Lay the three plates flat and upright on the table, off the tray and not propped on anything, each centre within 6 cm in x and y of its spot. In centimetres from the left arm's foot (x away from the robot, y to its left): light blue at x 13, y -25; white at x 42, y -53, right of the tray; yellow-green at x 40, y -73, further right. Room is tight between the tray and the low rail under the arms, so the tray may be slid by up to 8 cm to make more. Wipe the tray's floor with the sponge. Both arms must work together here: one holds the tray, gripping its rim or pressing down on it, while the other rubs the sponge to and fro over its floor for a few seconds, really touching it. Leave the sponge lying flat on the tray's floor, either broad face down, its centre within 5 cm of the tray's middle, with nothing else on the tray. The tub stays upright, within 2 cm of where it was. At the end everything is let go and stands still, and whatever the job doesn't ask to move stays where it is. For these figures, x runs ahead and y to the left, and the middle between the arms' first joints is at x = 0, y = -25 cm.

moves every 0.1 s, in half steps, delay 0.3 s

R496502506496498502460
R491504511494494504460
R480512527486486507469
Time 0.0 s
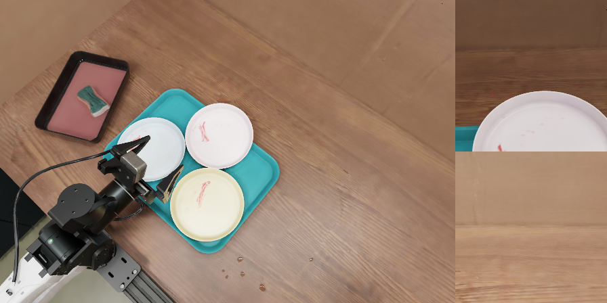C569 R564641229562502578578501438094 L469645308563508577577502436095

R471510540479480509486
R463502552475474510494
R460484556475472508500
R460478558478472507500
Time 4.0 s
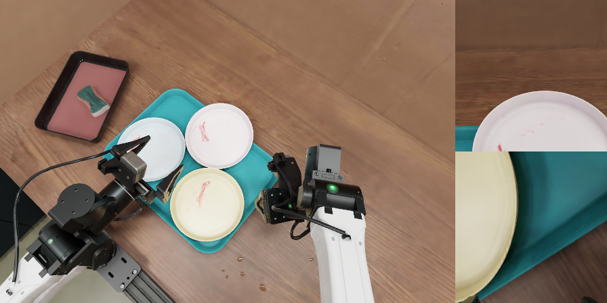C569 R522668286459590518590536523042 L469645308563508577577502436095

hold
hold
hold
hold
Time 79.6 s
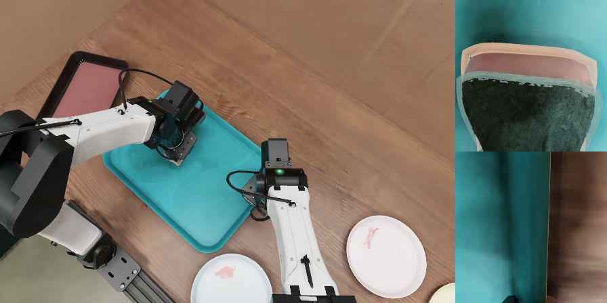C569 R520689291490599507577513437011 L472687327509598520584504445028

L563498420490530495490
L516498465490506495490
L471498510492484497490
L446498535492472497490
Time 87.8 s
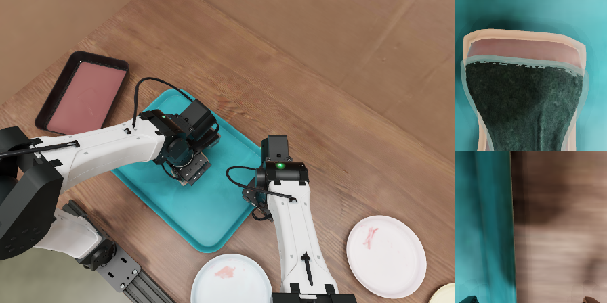C569 R522686289494600500577505436043 L477683313508599511574502433069

R498368494522500507513 L447410569512468493500
R496374504528498508500 L458434559512476493500
R498400504524498508500 L469450546510484495500
R498424498517498509500 L473456538510488497500
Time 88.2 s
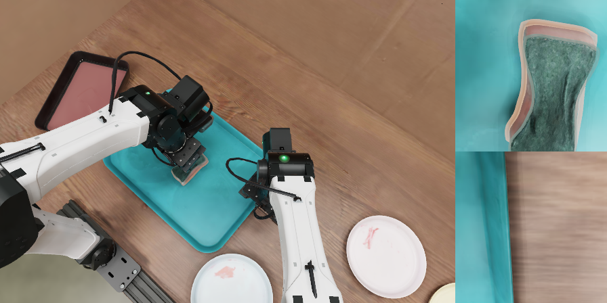C569 R522677286494600496577502436069 L473668317507599512581501442069

R498434496515500509500 L480456535510492497500
R498436498515500509500 L484458531510494497500
R496438504517500509500 L490462527510496497500
R494440504517500509500 L490464527510496497500
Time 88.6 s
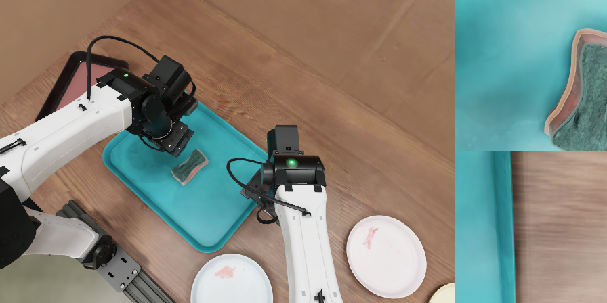C569 R523668284494600500577505437069 L467664322506599513586501450069

R494440502515500509500 L488464527510494497500
R494438502515500509500 L486464527510494497500
R494438502517500509500 L486464527510494497500
R494440504517498509500 L488466525508496497500
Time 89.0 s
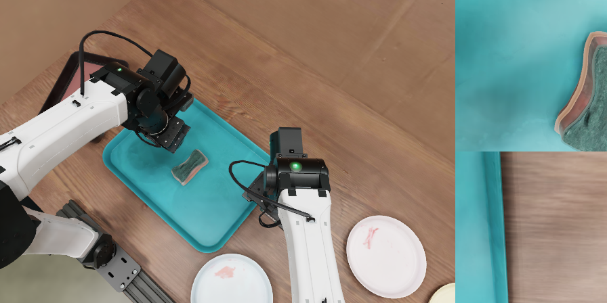C569 R524666282494600500577504437069 L465663324506599513587502452069

R494444506517498509500 L492466524510498497500
R491446509515498509500 L497470520510498497500
R491448509515500509500 L499472518508498497500
R491448511517500509500 L499472518508498497500
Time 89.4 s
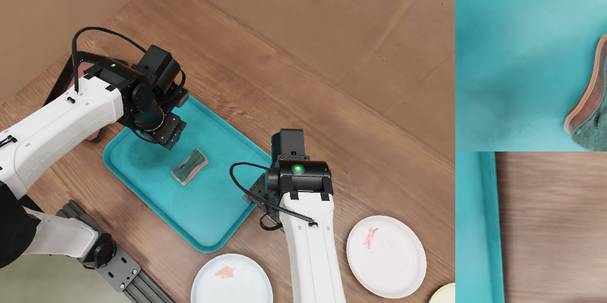C569 R524665281494600500577505437069 L463662325505599514589502454069

R491448513517500509500 L499472518508498497500
R491454509514500507500 L499478514508498497500
R491468509510500507500 L497486508
R493484510506500504500 L498492504
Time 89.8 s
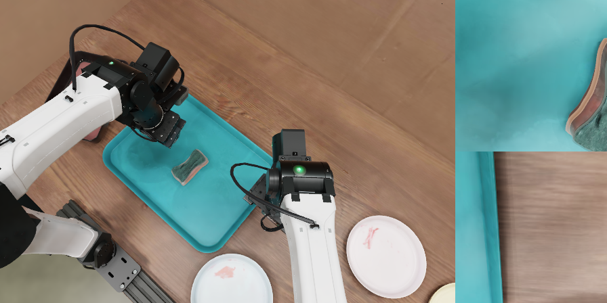C569 R524663281494600501577505437069 L463660326506599515589502454069

R497490510 L500496504
R499492508
R502494506
hold
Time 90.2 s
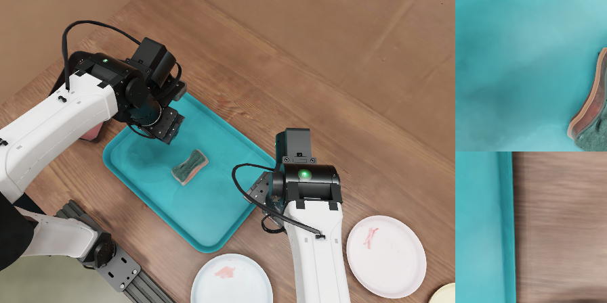C569 R523659281491599505577510437069 L463658327507598517589502454069

hold
hold
hold
hold
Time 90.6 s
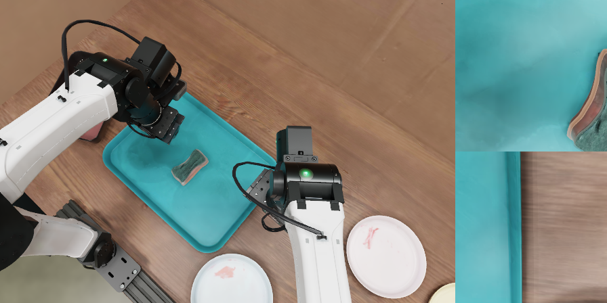C569 R523658282491599507577511437069 L463658328507598518589502454069

hold
hold
hold
hold
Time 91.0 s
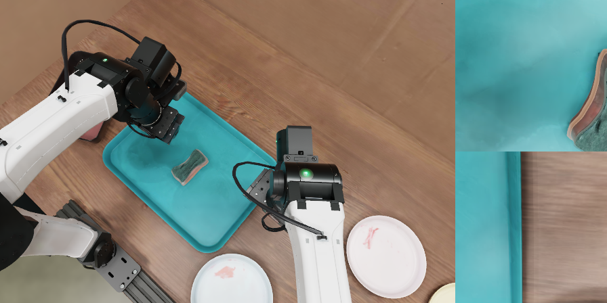C569 R523658282491599507577512437069 L463658328507598518589502454069

hold
hold
hold
hold
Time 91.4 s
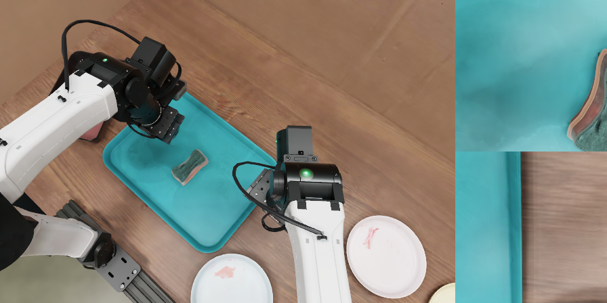C569 R523658282491599507577512437069 L463658328507598518589502454069

hold
hold
hold
hold
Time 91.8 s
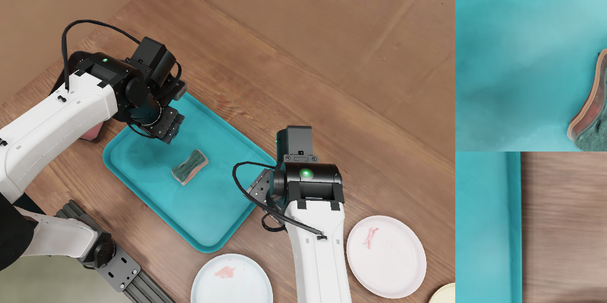C569 R523658282491599507577512437069 L463658328507598518589502454069

done
